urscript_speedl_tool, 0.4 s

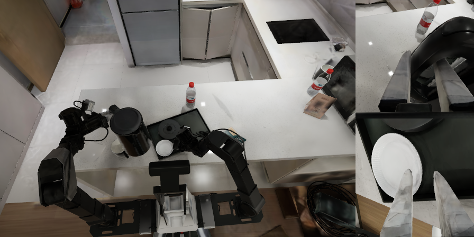R -33 977 444, -52 77 38, 84 54 5, 24. L -315 703 489, 64 27 72, 76 -35 -55, 29. Camera 1022, -2 84 54, 100 2 0

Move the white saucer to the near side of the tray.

speedl(in_tool([-0.021, -0.004, 0.040, 0.00, 0.00, 0.00]), a=5) # right
rq_move(194) # right
speedl(in_tool([0.000, 0.000, 0.000, 0.00, 0.00, 0.00]), a=5) # left
rq_move(255) # left
